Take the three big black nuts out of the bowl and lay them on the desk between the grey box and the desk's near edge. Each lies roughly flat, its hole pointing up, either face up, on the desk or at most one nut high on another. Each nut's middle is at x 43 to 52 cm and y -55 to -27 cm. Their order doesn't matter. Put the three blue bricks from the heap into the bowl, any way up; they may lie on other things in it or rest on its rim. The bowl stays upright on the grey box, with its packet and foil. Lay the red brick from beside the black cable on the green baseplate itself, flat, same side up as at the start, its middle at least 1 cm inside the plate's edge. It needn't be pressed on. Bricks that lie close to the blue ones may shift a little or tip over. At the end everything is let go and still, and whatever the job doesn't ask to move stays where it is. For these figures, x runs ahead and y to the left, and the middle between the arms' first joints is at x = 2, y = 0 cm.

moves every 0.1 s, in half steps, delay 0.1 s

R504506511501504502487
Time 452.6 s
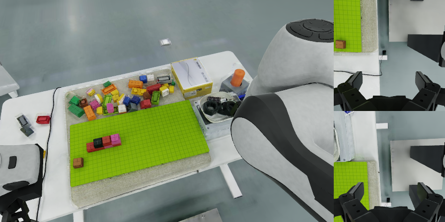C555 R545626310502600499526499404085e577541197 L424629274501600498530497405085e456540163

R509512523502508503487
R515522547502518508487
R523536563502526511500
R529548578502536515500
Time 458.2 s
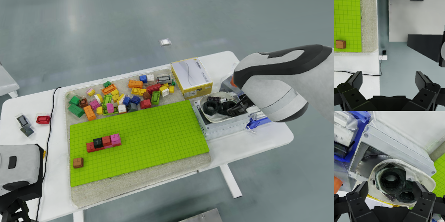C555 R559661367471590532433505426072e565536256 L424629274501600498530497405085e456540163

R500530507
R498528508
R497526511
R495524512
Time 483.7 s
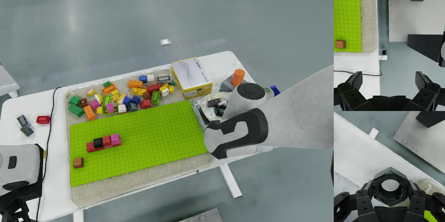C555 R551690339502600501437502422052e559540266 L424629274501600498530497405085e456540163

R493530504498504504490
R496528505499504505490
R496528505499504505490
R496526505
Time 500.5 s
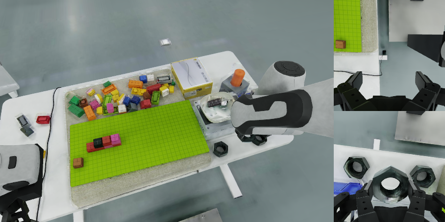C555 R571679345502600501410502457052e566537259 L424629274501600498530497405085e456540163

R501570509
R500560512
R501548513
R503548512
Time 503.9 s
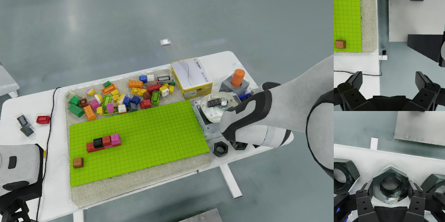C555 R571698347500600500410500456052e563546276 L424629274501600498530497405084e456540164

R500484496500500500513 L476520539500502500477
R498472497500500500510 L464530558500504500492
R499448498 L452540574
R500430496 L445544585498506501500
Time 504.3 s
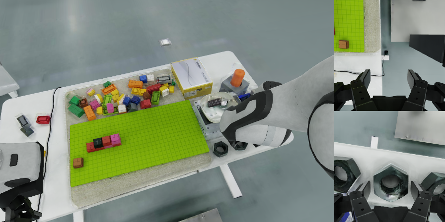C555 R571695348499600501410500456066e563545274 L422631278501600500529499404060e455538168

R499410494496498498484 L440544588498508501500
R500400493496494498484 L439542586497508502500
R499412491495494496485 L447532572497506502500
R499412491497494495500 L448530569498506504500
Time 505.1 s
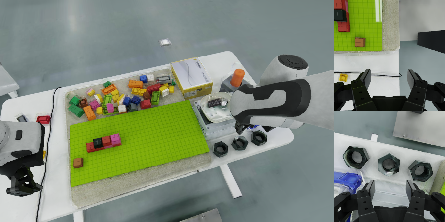C555 R569671349497600501414498449050e567536256 L412641295502600500525499403060e447533191

R485442506496494493500 L452528565500508504500
R471452514498494492500 L449532568499508503500
R457462518497492490500 L445536573499508503500
R440476523497490490500 L438540584500510504500
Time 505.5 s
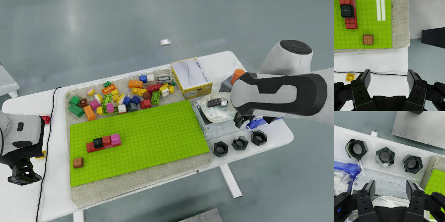C555 R564662351496600502416497446050e567535251 L408644302501600500523500403060e444533200

R426484529497488490500 L435544591500510504500
R422494533496488489500 L434548594499510503500
R423502535494488490500 L435550595499510503500
R425512539494490490500 L436550597501510502500
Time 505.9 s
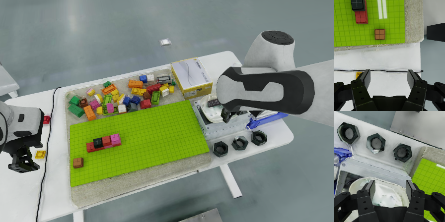C555 R550658354495600502421498439050e565535252 L400650313500600500519500402060e440535214

R427516542494490490500 L436548597503510501500
R427518545494490490500 L439548598503510501500
R425518546495488491500 L439546598503508501500
R420516546495488491500 L439546598503508498500
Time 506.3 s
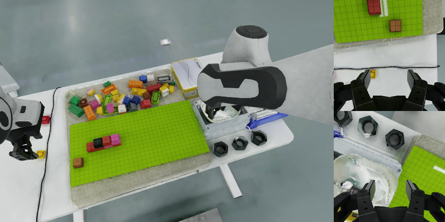C555 R538658359496600501426498433050e561537257 L393657324498600500515501401060e436539227

R420516546495488491500 L440548599503508498500
R418516545496488493500 L440548599504510500500
R418518545498488492500 L440550599504510500500
R418520545498490492500 L441550598504508500500
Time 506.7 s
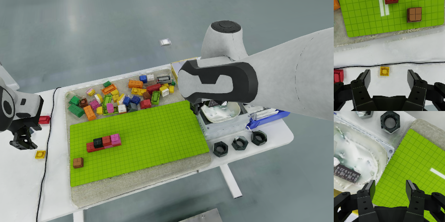C555 R526659363497600501432499427050e557539262 L387662334498600501512501401060e432545237

R419520544496490493500 L444550599503508498500
R419522544495488491500 L444550599503508498500
R419522547495488491500 L444548599503508498500
R417522548498488492500 L446548598503508498500
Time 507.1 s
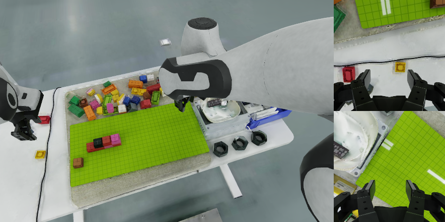C555 R511660368497600501438498421050e551543268 L379669346497600502508503400060e427554248

R418524550498488492500 L445548596502508496500
R420526549498488492500 L447548595502508496500
R420526549498486492500 L445548596502508496500
R420526549499486491500 L447548595502508496500
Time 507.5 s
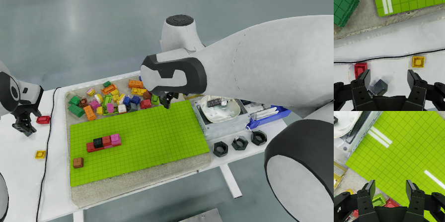C555 R498662372496600500444498417050e546548274 L372674357496600503505503400060e422565257

R421526550499486491500 L447550595502508496500
R421526550498486489500 L453552590505508497500
R422526552500484488500 L456554583505506497500
R422526552500484488500 L463556568505506497500
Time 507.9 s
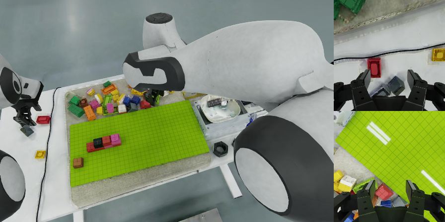C555 R484663377495600499450497414050e540554280 L366681367496600503502503400060e418578264

R423528554502486487500 L470556556502504496500
R423528554502486487500 L478552543502504496500
R422528557503486489500 L484546532504504495500
R424528556503488489500 L489536525504502495500
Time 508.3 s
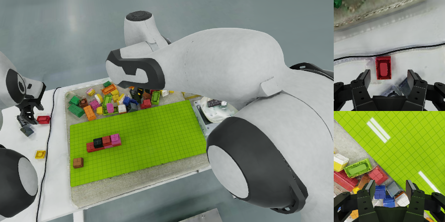C555 R473665381495600499455497411050e535562285 L363688372496600503501503400060e416588267

R424528556503488489500 L490528519504502495500
R451526547503492489500 L491516517
R456530544505492488500 L493508516
R464534542505494488500 L494504513
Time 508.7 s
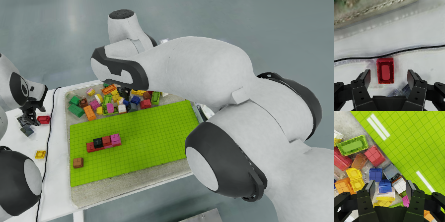C555 R460667385495600498460496408050e528573290 L363692373496600503501503400060e415593269

R474530536505496488500 L494502513
R479534531505496488500 L494502513
R484536528505496488500 L494504510
R489538525505496488500 L495504507
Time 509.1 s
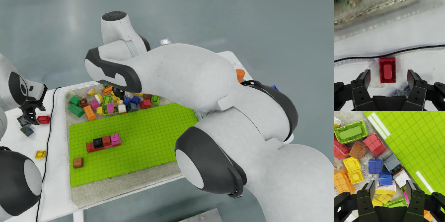C555 R455670388495600498462496408050e525580293 L362692374498600505500505400060e414594269

R497530523505498488500 L498504504
R502528520505498488500
R506528518505500488500
R506528515505500488500 L504498500
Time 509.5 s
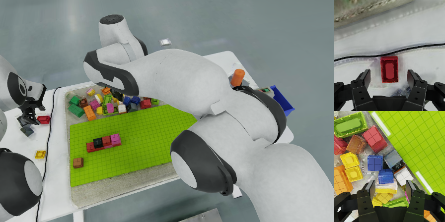C555 R453674389495600498463496407050e524584294 L362693375498600505500505400060e414596269

R508526514505500488500 L502496499
R509528511505500488500
R510528513505500488500
R510522513506500490500
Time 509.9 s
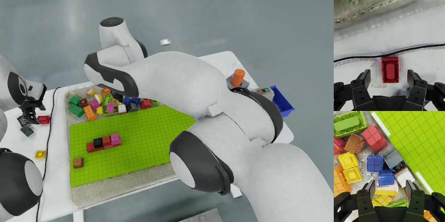C555 R453676389496600497463496407050e524586295 L362692375498600505500505400060e414596269

R508518514506500490500
R508514514506500490500
R506512515506500490500
R508512514506500490500
R508514514506500490500
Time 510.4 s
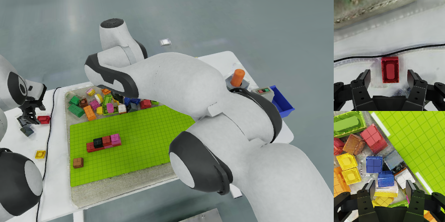C555 R453677389496600497463496407050e523587295 L362692375498600505500505400060e414596269

R506514510504500491500
R504510507503502494500
R502504503
hold
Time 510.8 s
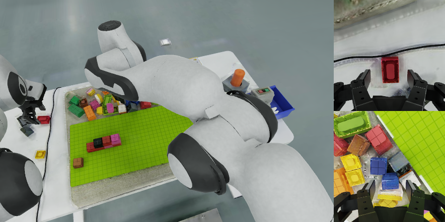C555 R454679391500600500464500407050e523589296 L362692375498600505500505400060e414596269

R502494499
R502494499
R501496497
hold
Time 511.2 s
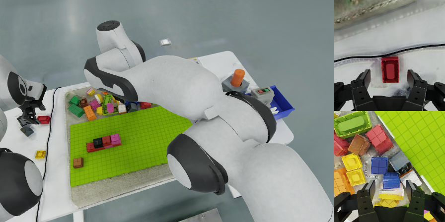C555 R454678391500600500463500407050e523589296 L362692375498600505500505400060e414596269

R502500496
R502500496
R502500496
R502500496
R501504497 L501506497501498502500
R501508497500496500500 L498512497501494502500
R501512497 L498516497503492501500
R499514498500494500500 L497518499504490502500
R500516500500492500500 L499518503505488501500
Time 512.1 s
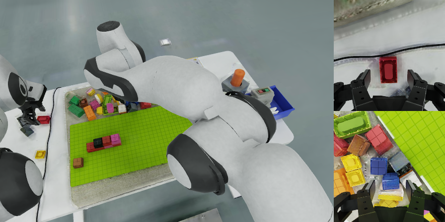C555 R454679391501600500463500407050e522590296 L361693374498600504501504400060e414596269

R498516501500492500500 L500516504505488501500
R498518504501492502500 L500516504504490500500
R498518504501494502500 L500516504503494501500
R498518504501494502500 L500516507503494501500
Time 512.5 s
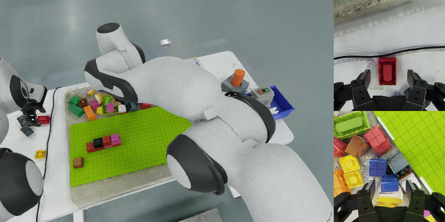C555 R454680390501600499464500407050e522590296 L361695373498600505504505400060e414595269

R496518505501494502500 L500518507504496502500
R497518506502494503500 L500518507504496502500
R495516507502494503500 L499520510505496501500
R495516507502494503500 L499520510504496500500
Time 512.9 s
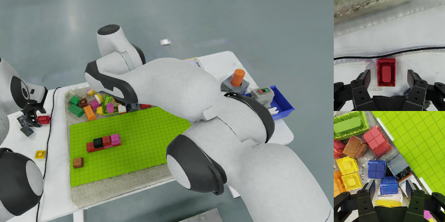C555 R455682390502600499464499407050e522590296 L362696373498600505504505400060e414596269

R495516507502494503500 L497520511504496500500
R493514508502494503500 L497518511504496500500
R494512510502494503500 L497518511505496501500
R494510510502494503500 L497518511505496501500
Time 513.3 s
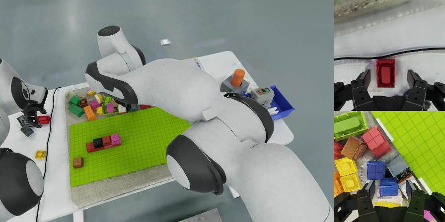C555 R455683390502600498464499407050e522591296 L362696373498600505504505400060e414596269

R493508511503494505500 L497518511505496501500
R493506511503494505500 L497516511
R493506508502496503500 L499514510
R497506506 L498510508
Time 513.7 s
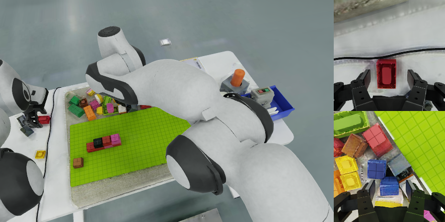C555 R454683390501600499466500406050e522591296 L361698374497600506505506400060e414596269

R498502504 L499504505
R498500504 L500500504
R498498504 L500496504
L500496504
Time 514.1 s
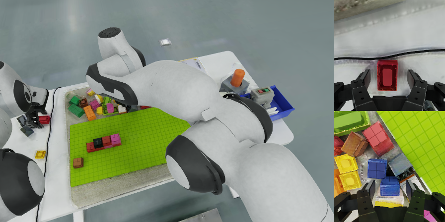C555 R454684391501600500467500406050e522592296 L361699374497600507506507400060e414597269

L500496504
L500496504
L499498503
L501498502
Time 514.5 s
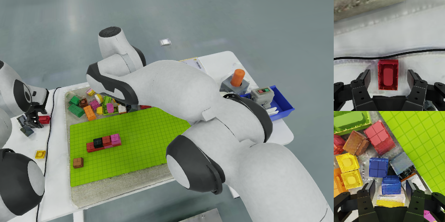C555 R454684391500600500466500406050e522592296 L361699374497600507506507400060e414597269

hold
hold
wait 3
R501498497500500500460 L499502498497500499460
R501498497500500500460 L499502498497500499460
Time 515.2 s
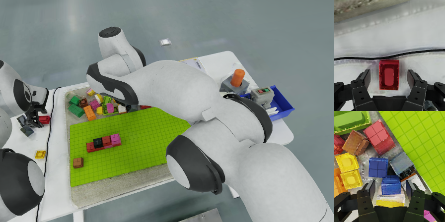C555 R454684391500600500466500406049e522592296 L362698374497600507506507400058e414597269

R501498497500500500460 L498502501500500500460
R501498497500500500465 L498502501500500500460
R501498497500500500471 L497502499500500500470
R501498497500500500471 L497502499500500500470
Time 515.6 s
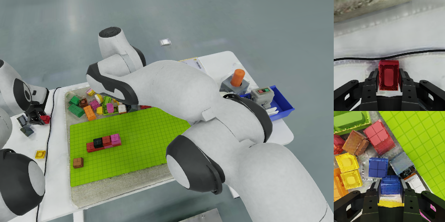C555 R454684391500600500466500406030e522592296 L362698375497600507506507400030e414597269

R501498497500500500471 L499502498500500500470
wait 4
R501486497 L499490498
R501474497 L499478498
R501456497 L499456498
R502440496 L502436499
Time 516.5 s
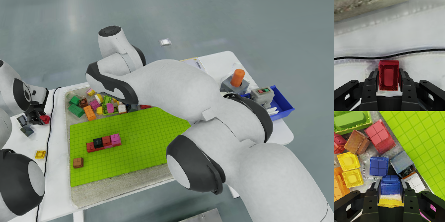C555 R453682392500600501466500406030e522591296 L361698375497600507506507400030e414597269

R503436494 L503422498
R505436493 L506416494
R503458494 L507434492
R503478494 L506454490
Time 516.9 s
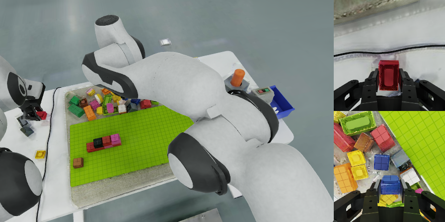C555 R454673392500600501466501406030e523588295 L361691376497600508506508400030e414595269

R503496494 L507474489
R503506494 L508486486
R503506494 L508488486
R501504495 L506488487
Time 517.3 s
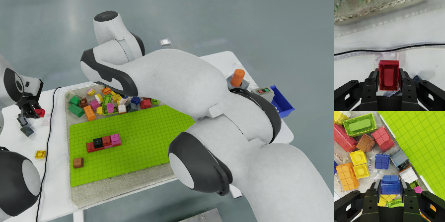C555 R454671391500600501466501406030e523586295 L360688376497600508506508400030e414593268

R501502497 L506488487
L507488489
L506490490
L505492493
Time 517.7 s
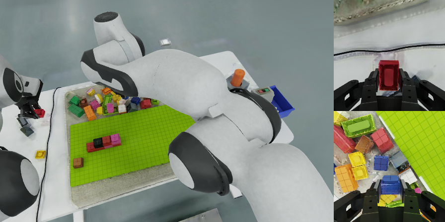C555 R454671391500600500466500406030e523586295 L361686375497600507506507400030e414591268

L502498496
hold
L499504503
L498504504
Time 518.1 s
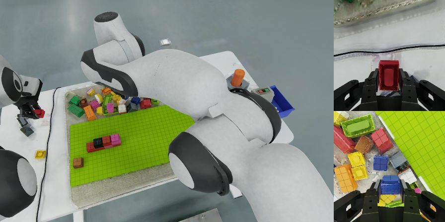C555 R454671391500600500466500406030e523586295 L362686374498600506506506400030e415589267

L496502505
L496502505
L496502505
L496502505
L496502505
L496502505
L496502505
L496502505
L496502505
L498502504
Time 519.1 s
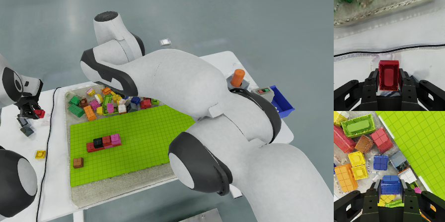C555 R454671391500600500466500406030e524586295 L362686374497600507506507400030e415589267

L498502504
R515496498 L511496498
R532490495500496500490 L526488492
R556480489500494500490 L546476483
R577470481500492500490 L566466471
R592462475499490503490 L582456457
R600458470499490503490 L591448445
